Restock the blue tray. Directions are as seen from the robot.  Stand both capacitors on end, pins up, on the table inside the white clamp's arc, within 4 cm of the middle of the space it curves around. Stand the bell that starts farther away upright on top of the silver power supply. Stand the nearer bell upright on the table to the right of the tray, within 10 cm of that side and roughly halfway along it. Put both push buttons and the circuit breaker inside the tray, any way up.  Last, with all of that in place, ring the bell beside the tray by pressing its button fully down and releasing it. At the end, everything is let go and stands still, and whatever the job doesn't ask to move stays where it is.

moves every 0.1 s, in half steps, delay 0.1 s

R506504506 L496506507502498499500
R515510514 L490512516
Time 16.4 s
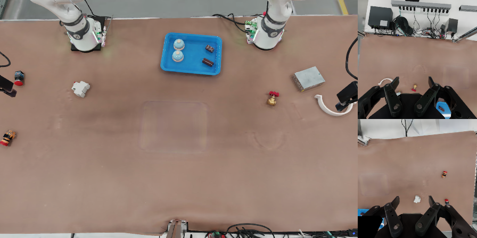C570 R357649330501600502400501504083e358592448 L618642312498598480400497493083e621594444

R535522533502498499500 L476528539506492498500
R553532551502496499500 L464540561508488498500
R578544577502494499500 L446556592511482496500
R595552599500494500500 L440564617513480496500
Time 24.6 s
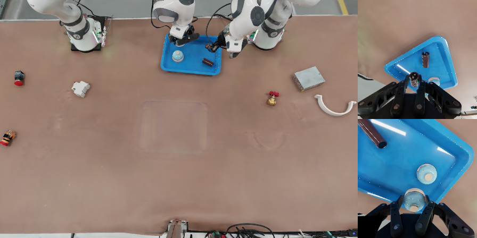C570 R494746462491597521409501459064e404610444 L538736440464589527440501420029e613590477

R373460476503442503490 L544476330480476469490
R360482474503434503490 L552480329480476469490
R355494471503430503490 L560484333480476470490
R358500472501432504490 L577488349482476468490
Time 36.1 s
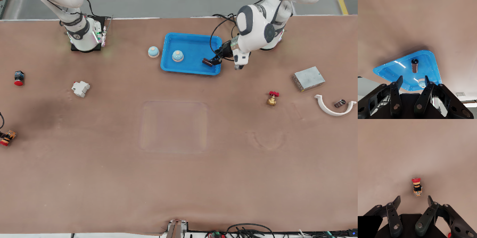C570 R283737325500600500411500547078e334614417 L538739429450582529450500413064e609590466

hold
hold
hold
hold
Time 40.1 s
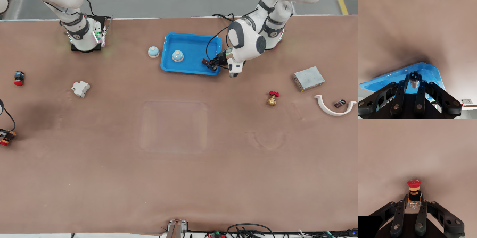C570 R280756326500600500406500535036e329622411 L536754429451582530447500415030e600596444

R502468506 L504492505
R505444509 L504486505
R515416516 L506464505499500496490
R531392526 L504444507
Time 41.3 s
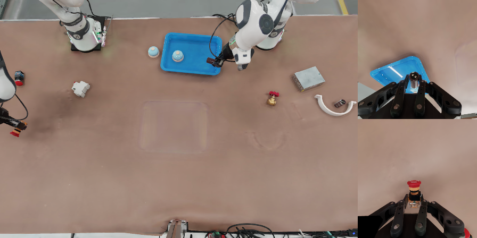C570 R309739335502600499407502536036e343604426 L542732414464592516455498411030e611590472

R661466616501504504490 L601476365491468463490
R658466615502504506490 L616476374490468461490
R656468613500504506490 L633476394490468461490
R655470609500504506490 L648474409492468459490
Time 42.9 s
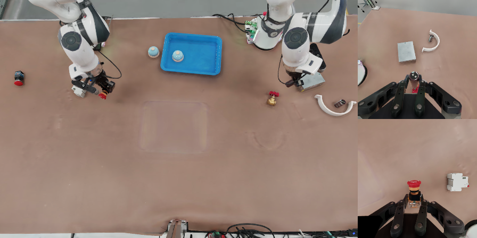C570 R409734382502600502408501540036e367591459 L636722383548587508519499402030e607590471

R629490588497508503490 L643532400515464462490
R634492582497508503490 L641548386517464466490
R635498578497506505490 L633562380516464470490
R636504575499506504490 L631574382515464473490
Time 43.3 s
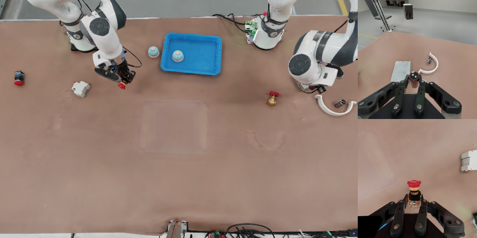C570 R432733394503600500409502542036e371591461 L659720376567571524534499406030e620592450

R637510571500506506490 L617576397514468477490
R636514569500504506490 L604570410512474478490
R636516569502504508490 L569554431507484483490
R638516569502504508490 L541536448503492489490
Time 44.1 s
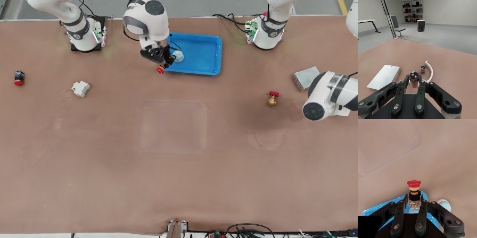C570 R479735418503600501411502545036e386599446 L677729363569558543551502414030e640608422

R642516559496504507490 L518514482
R643518557494504508490 L513516488
R637518552494504508490 L508518491
R632518548494504506490 L503516495
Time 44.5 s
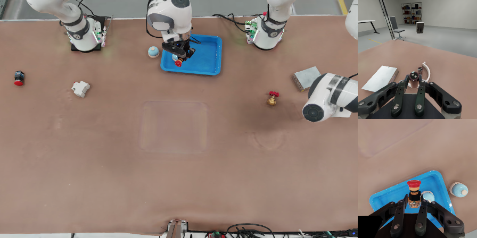C570 R502737429503600503411501546036e400608440 L679729361571557542550500414030e640609421

R614516536494504506490 L501510496
R596512527491504505490
R559504509491504505490 Le488496502
R529496498491504505490 L501494502e487492504
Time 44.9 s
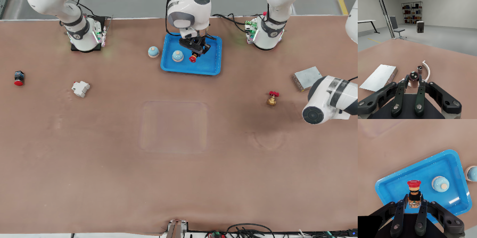C570 R519741438502600504412500547036e412619439 L679731360571557542551501414030e641611419

R505490488489502505490 L499494502
R493484485489502504490 L494496502
R490482486489502504490 L494494502
R489482491489500504490 L495494506
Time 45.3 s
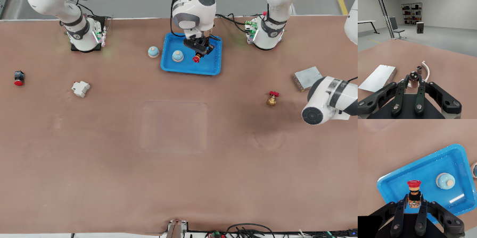C570 R523743438502600504412499548036e415623439 L679731360571556542550500414029e640611419

R488482495490500503490 L498494507
R491484499494500502490 L497496509
R492486500 L495498510
R492492500 L495500510
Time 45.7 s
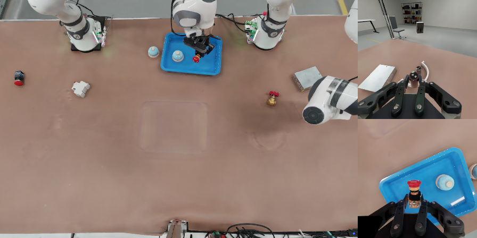C570 R523741437500600501413500548036e415622440 L680731359571557541551499414029e639610419

R492498500 L497500509
R492504500 L498500507
R494506500
R498504499
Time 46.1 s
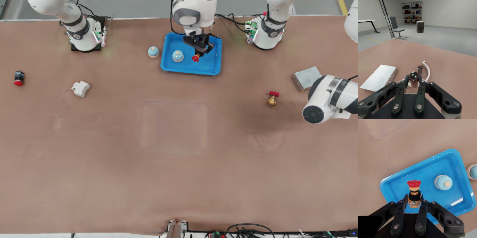C570 R522740437500600500412500548036e415621440 L679731360571557542551500414029e639610420

hold
hold
hold
hold
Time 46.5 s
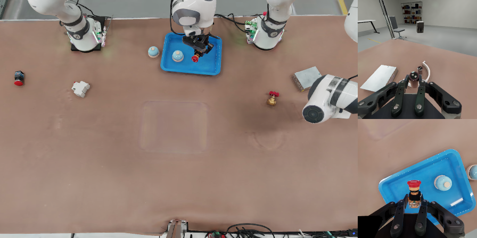C570 R521740437499600500413500548036e415621440 L679730360571557542551501414029e639610420

hold
hold
hold
hold
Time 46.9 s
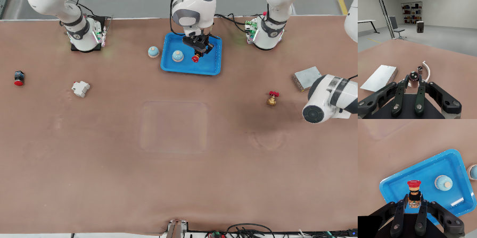C570 R522740436500600500413500549035e414621440 L679730360571557542551501414029e639610420

hold
R501506502 L507506502
R502514501 L514510506
R505532503 L535522519
R507548502 L552532528
R510562499 L566544536
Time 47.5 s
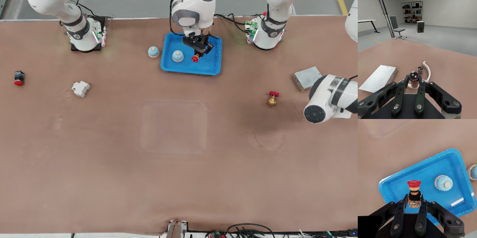C570 R521741437500600500412500548035e415621440 L681732362570558542551501414029e640610420

R513572500 L576554537
R515568500 L568560530
R515560502 L552568520e521526479
R517546501 L531568505499504496490e513532469
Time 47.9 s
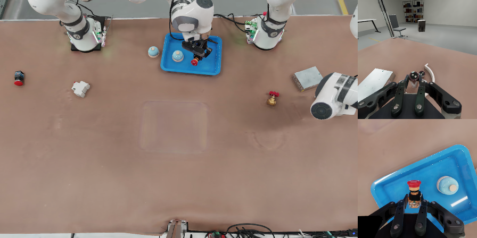C570 R521749437500600500412500548035e417624439 L690738368568558544552502415029e643610420

R519534500 L517566495498504494490
R518522499498502501521 L507554488498506492490
R520516498498502501521 L505544482497504490490
R520512498498502501521 L507532481497504490490
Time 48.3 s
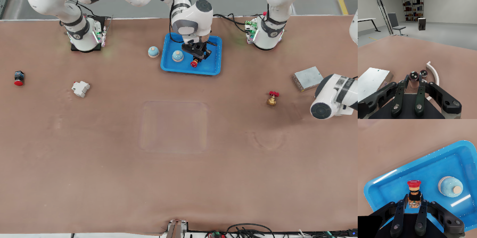C570 R520753437500600501412500548038e418626439 L692745371568559544552504415029e644613418

R518512497498502501516 L511522480497504490490
R514506498 L513516479495504491530
R510500499 L513514479495502491530
R504478499 L513514479496502493530
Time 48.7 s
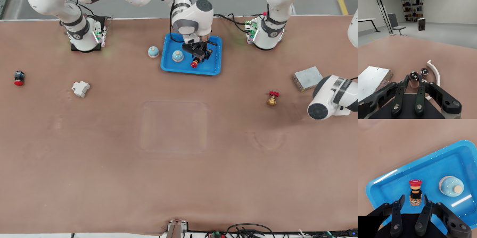C570 R521752437501600500412501548056e418626439 L692747371568559544552503415033e644614417

R498458501 L513514479496502493522e494516481
R474436497501500502500 L505508484498502494510e488512483
R449418499501498504500 L496500487
R410418498503494503500 L478478488
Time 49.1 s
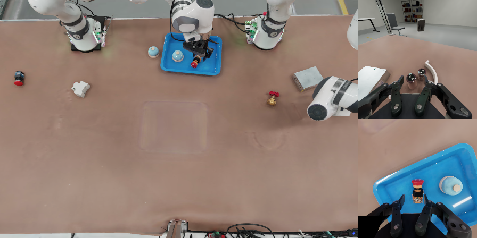C570 R522748436502600499412502548056e416623440 L693747369570558542551501414060e643614416

R376426498506490505500 L467456489
R339446495507488504500 L445434498499504502500
R317462491509486501500 L423416509497506505500
R303476491508484500500 L390412530497514511500
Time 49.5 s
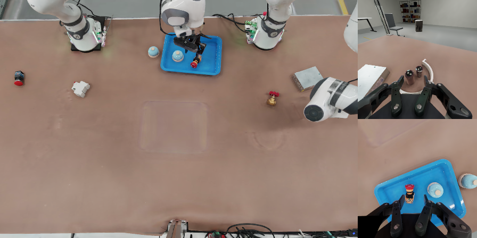C570 R508738434501600500410501544056e405612441 L689745365572558539548499413060e640613417

R298480491506484500500 L369414551496522516500
R298480491504484499500 L349430573496532522500
R302478489504486499500 L340446591496538526500
R307476484501484498505 L336456600497540530505
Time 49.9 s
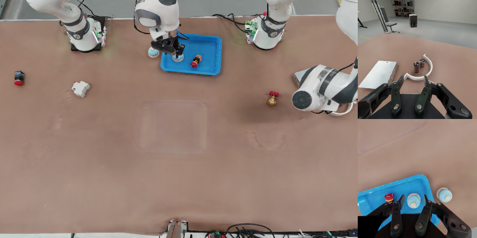C570 R481736431501600505407499537056e389599448 L670737365571565528538498407060e632603427

R311476476499484498505 L337462604497542530505
R320476459499484496506 L340464591498542528506
R332476443499484496500 L340466578497544526500
R346476420499482496500 L339470562499542525500
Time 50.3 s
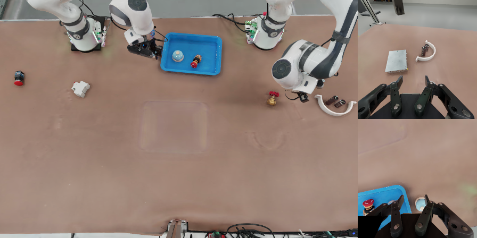C570 R454735427501600508404498529062e376592463 L643734375563577511517500402066e621594445

R358478403501482496500 L339474549499542525500
R368482396503484497500 L340478543501540525500
R374484394507484496500 L341482540501540525500e473492590
R373488401507486496500 L343486546503538524500e482494579
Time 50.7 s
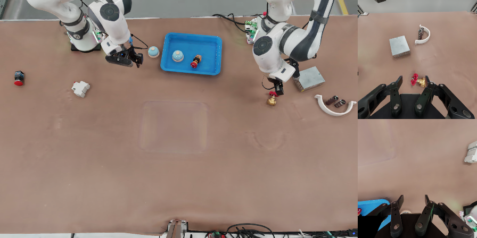C570 R432733412501600507402499520062e368590471 L615732380553585497496500400066e613590459

R370490404508486498500 L342490552506538525500
R361490415506486498500 L345492562508538525505
R355490421506486500500 L352492568508540525505
R348490434506486500505 L357492579508540525506
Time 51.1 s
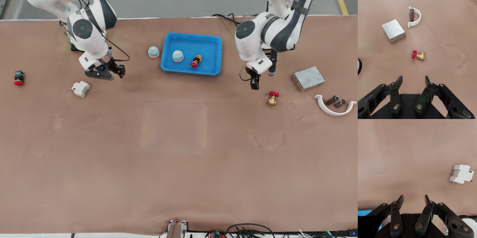C570 R411732396501600509401500514062e365590468 L588732386540591490476500403069e610590465

R342490442506486498505 L359494587510542524500
R339492453504486499505 L367494597510542524500
R336492462504486499500 L370496602512544526500
R334492478504486499500 L377498611514546525500
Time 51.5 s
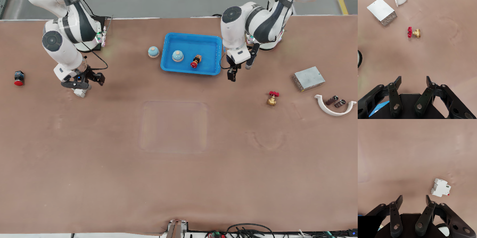C570 R387732386501599511400500509068e362589466 L563732398524596489456501410073e609590470

R335492488506488498500 L383500615515546527500
R333494501506488498500 L385502615516548526506
R333494509504488499500 L384506613518548526506
R332494520504486499500 L377510605522548523507
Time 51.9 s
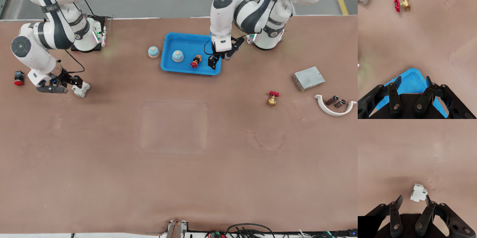C570 R360733383500599513400500503068e358589465 L542732415508599493436500423076e609590472

R335494529504486499500 L365516598525548522500
R337496542506486498500 L347522589529546520500
R340496551506486498500 L333528583533544519500
R343498563506486498500 L332532574534542517500
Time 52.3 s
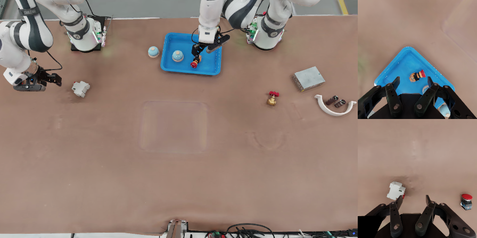C570 R334733387499599514400499498068e354589466 L523732429498600500419499442080e605591468

R346500570506484498500 L336534571536538516500
R351502579506484498505 L357534560531534513500
R354504584506482498505 L376530553528530510500
R353508579506482498506 L418520533519522507500
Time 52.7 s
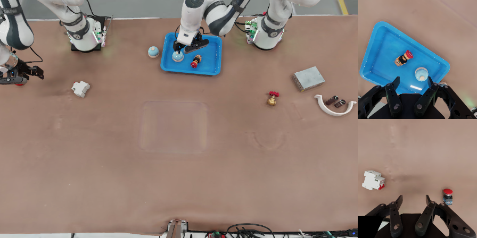C570 R310733397498599516400499491070e351589468 L501736439492598515409499458080e594596453

R350512569506480500500 L453510518511514503500
R349516546506482500500 L482500510506508500500
R349518527506482500500 L497494505504506499500
R360522507509484501500 L503490503501506498500
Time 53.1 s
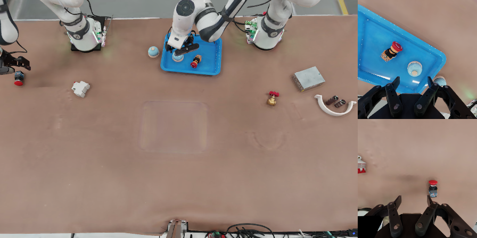C570 R289733409497599517401500483074e347590467 L493740442490597522407499462080e588600445

R373524495509486501500 L503490503501506498500
R413522489506490500500 L502490501
R448518487504494499500 L502494501
R474512489 L504496499
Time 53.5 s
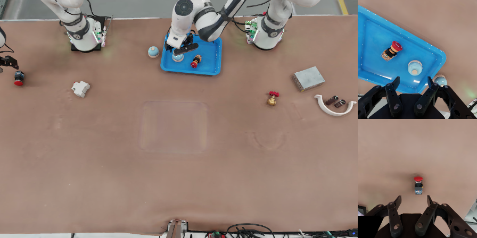C570 R273735410494598520403499477074e342592458 L492739443492597523407500464080e588601445

R487506491 L505498496
R491500492 L505498496
R493500492 L505498496
R492500494 L504498499
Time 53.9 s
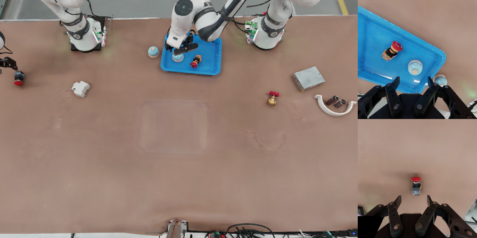C570 R272736409494598520403499476074e341592455 L492738442492597523406501465080e589600444

R493502498
R496504501
R499504502
hold
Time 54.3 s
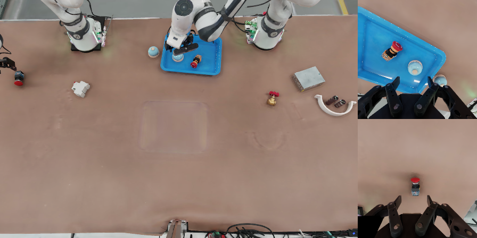C570 R271736409495598519403500476074e341592454 L492738442492597523406501465080e589600444

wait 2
L504502499
L504502501
L504502499
hold
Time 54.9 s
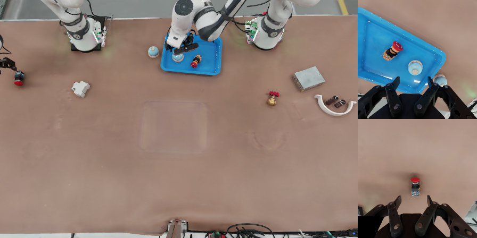C570 R271737409495598520403500476074e341593454 L493738442492597523406501465080e589600445

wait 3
R501506502 L498506499
R499514504 L496512501
R495536510 L494530502
R490558516 L490546503
R486580517 L483564505
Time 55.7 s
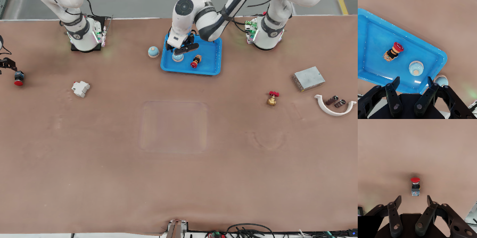C570 R271738409496598520403501476074e340593452 L494739442493597522406501466080e589600444

R487594519 L476580511
R490588516 L474584516503496503500
R495578510 L472584517505496503500
R497558503 L475574514505496503500
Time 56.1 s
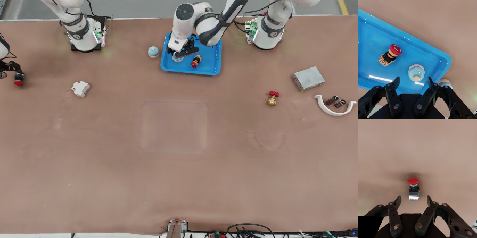C570 R269749412496598520403501476074e336597444 L494747442493597521406500467080e586603441

R499540496 L476564510504496501500
R498522494 L475550506502494501500
R498512492 L472540504502494501500
R498506494 L470530505
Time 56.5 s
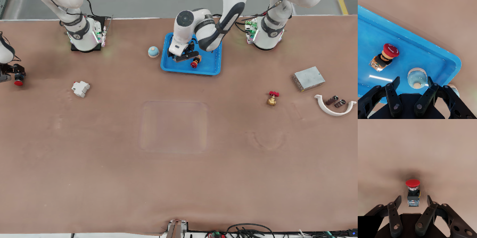C570 R269755412496598521403501476074e334599439 L495754443493597522406500467080e582607438

R498506494 L473524506
R498506494498500501460 L473522506
R498506494498500501460 L475520506
R499506496498500501460 L475520506
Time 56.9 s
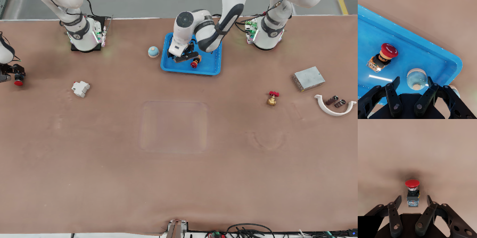C570 R269755412496598521403501476066e333600439 L494755443493597522406500467080e581608437

R499504498500500500460 L475520506
R500504500500500500460 L476520505502496501460
R500502500500500500465 L483516505502498499460
R500502500500500500465 L490510501500498500460
